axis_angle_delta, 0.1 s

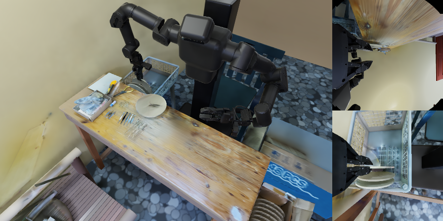R -37 -529 207, -13 -1 -99, 99 10 -13, 7. L 205 144 448, 46 -89 1, -1 0 100, 40. Camera 950 409 1343, -54 -37 -75, -56 83 0

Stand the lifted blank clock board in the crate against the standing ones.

right position: 0.5 0.2 -0.5; rotation: -0.45 -0.70 -0.55 0.1; gripper: 0.0
left rotation: 0.76 0.62 -0.20 0.1; gripper: 4.0
